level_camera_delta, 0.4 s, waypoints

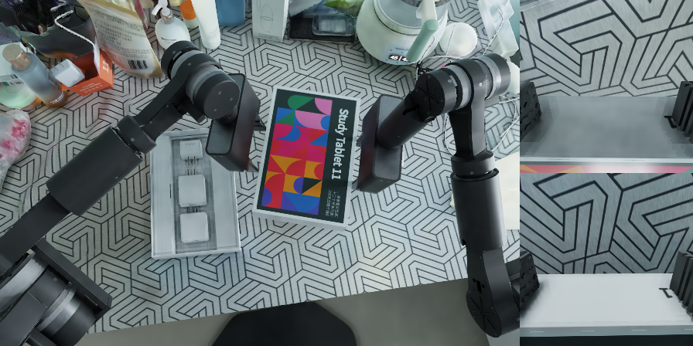R 187 762 265, -11 99 1, -16 -1 -99, 80. L -9 759 299, 33 94 -5, 16 0 99, 80. Camera 840, 0 95 31, 100 0 0

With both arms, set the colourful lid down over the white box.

R474499497500497500500 L476501491500496500500
